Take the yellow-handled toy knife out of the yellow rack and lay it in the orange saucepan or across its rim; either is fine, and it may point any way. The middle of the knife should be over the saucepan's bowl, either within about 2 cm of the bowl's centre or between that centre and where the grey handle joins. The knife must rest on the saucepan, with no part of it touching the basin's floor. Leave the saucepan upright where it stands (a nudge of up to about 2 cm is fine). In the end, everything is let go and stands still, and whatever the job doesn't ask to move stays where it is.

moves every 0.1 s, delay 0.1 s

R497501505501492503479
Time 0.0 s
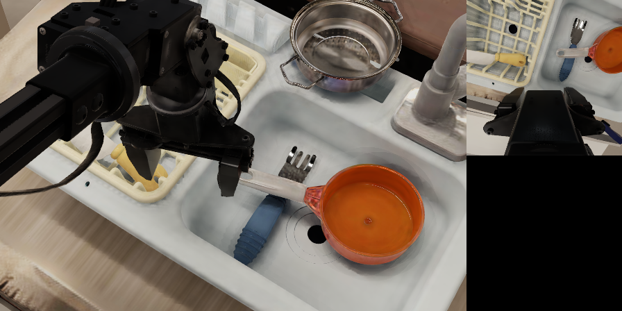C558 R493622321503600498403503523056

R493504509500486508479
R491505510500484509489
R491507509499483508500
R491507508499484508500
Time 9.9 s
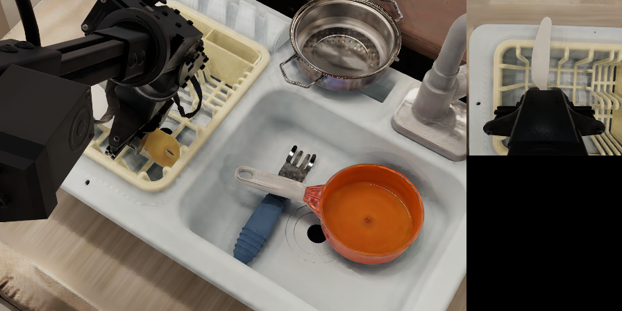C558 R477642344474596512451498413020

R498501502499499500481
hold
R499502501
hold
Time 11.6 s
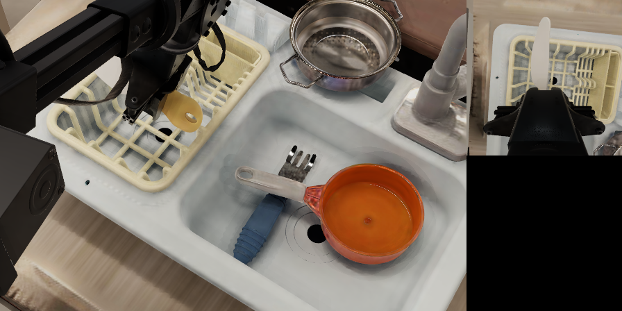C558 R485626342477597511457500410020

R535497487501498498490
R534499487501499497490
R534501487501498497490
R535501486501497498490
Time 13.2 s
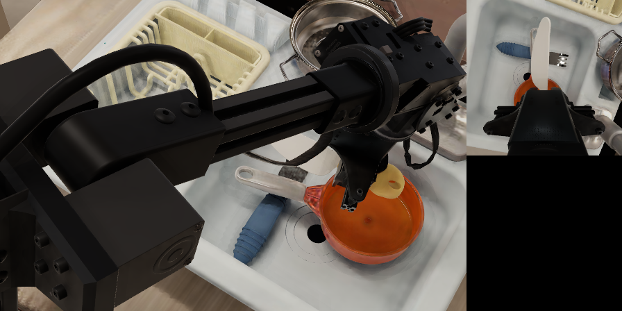C558 R524632328486598514474510404020

R509502494
R507503495500500498490
R506504495
R505506494501500499490
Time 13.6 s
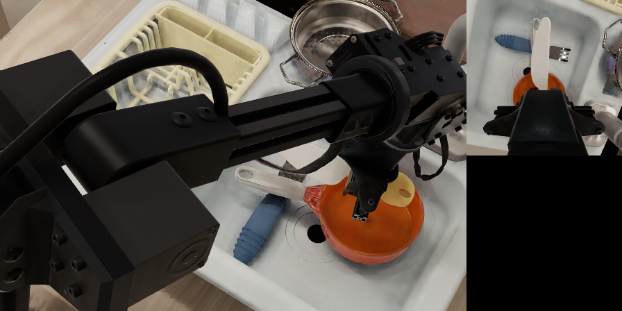C558 R526634327488598514475511404020

R504507493501499500490
R503505493
R502503494
R502501494
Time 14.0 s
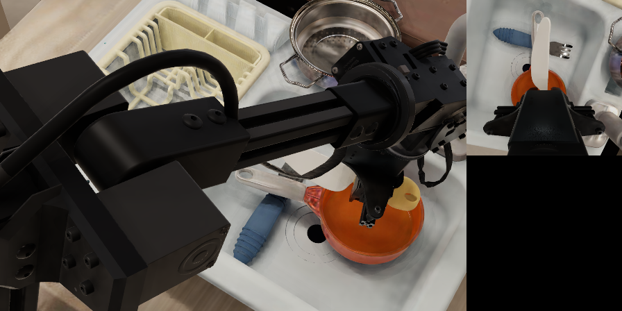C558 R527635327489598514477511403020

R502501495
R502501495
R502501495
R501500496
R501499498
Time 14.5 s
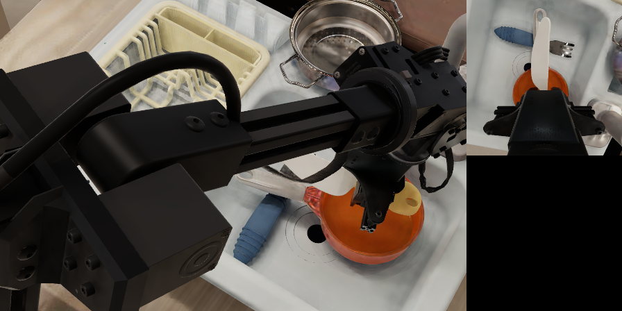C558 R527636326488598514476511403020

hold
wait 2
R499506502497499501490
R499511504495498502490
R498513504495497503490
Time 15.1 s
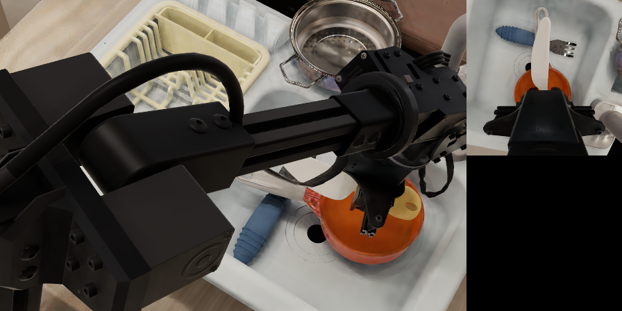C558 R527638325487598512476509403020

R500510503495497503490
R499508504496497502490
R498507503496498503490
R498505502496498503490
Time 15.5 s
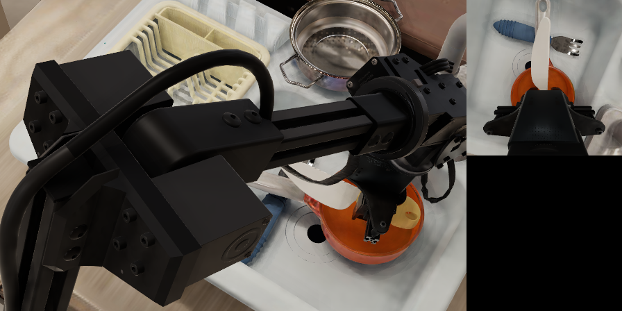C558 R528642326484598507478504402020

R499506502496498502490
R499507503496498502490
R498504503497499501490
R498501503
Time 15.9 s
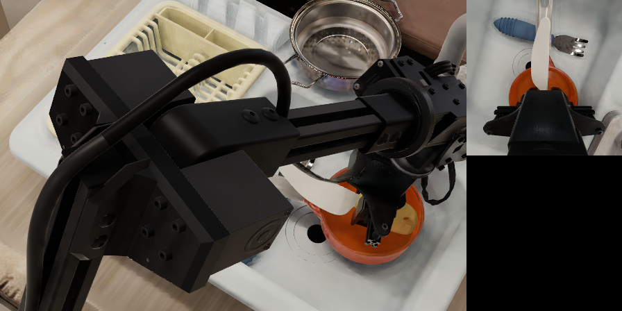C558 R528644325481598503479499402020

R499499503
R498500503
R498499502
R499499502
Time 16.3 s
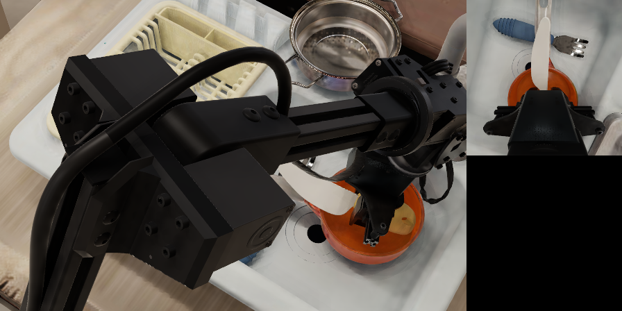C558 R527644326481598503480499402020

hold
hold
hold
hold
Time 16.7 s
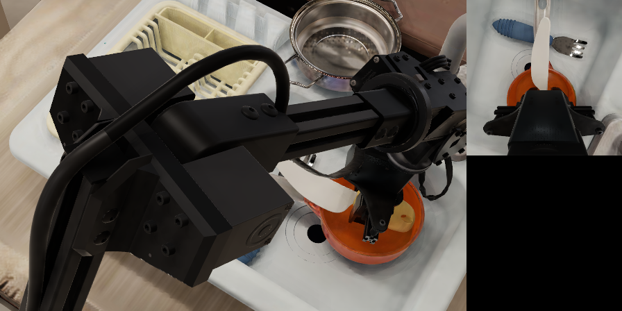C558 R527644326481598503480499402020

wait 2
R501501501
R501503501
R501501501500500500516
R500500501501500500516
R500501500500500500512
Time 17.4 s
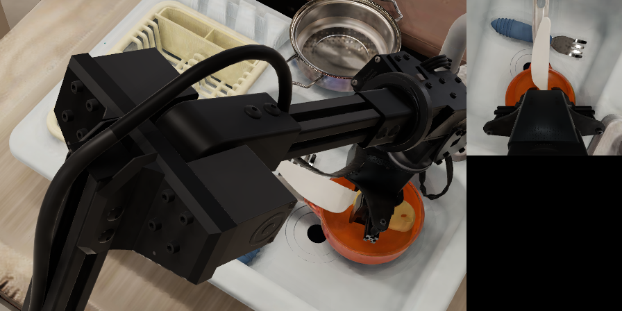C558 R528645326481598503480499402033

hold
hold
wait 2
R501494500
R500487500501500499500
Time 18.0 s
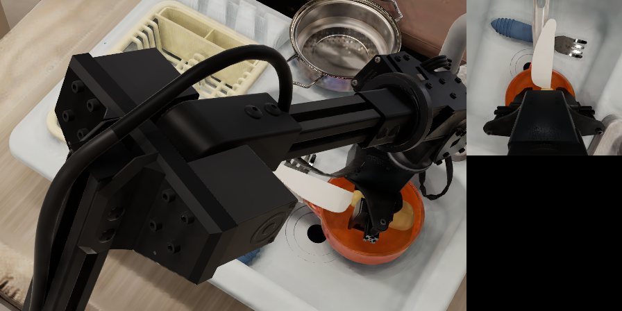C558 R528645326481598502480499402034

R501479500
R502473499
R505462499
R509456497501501499500
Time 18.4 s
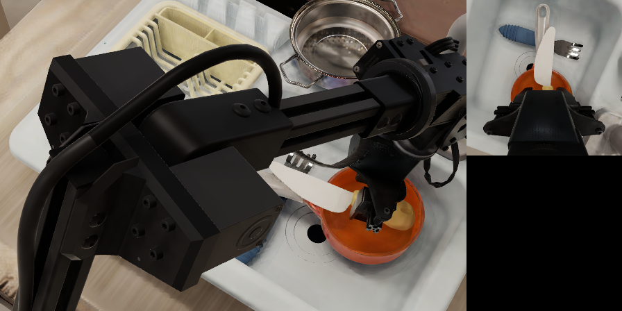C558 R527636326479598501481497402034

R507471497
R504489498
R502497496
R502497497
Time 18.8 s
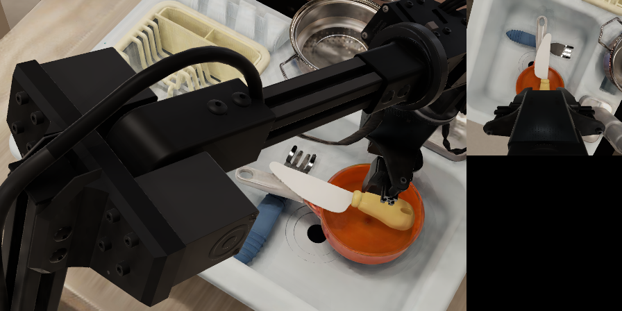C558 R528629327480598503482499402034

R502497497
R502498497
R501498497
R501498498
hold
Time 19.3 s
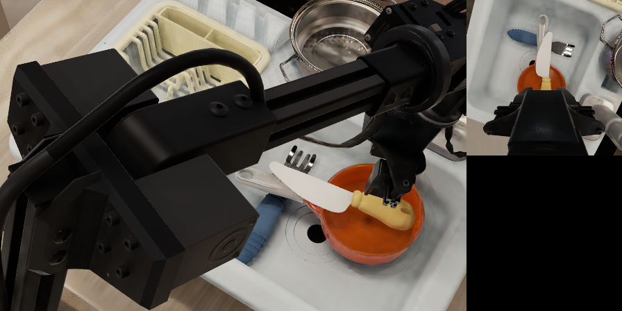C558 R529629326481598503481499402034

hold
hold
hold
hold
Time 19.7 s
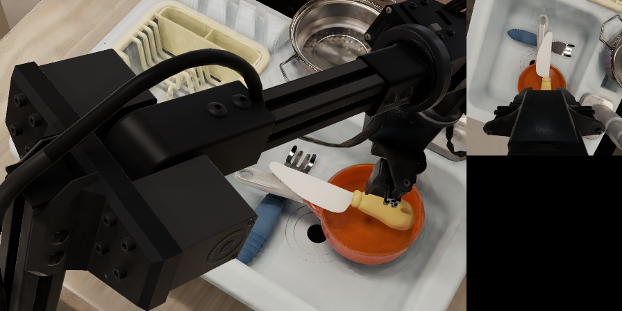C558 R529629326481598503481499402034

hold
hold
hold
hold
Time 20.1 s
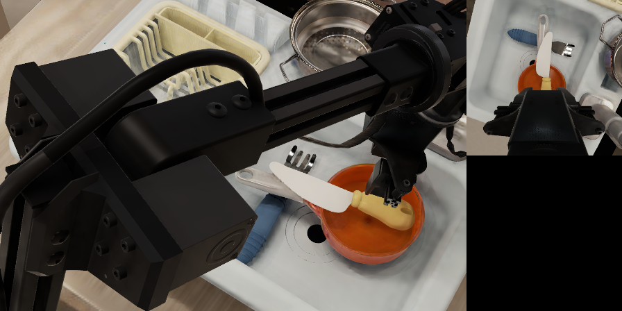C558 R529629326481598503481499402034

hold
hold
hold
hold
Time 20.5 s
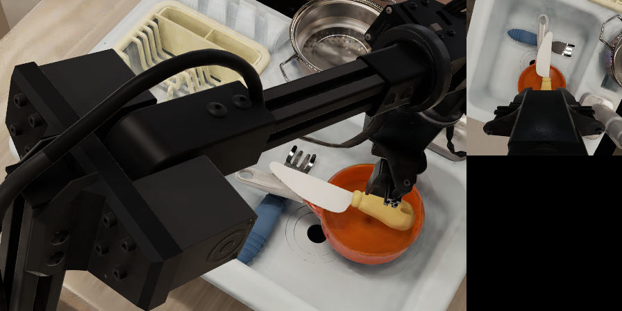C558 R529629326481598503481499402034

done
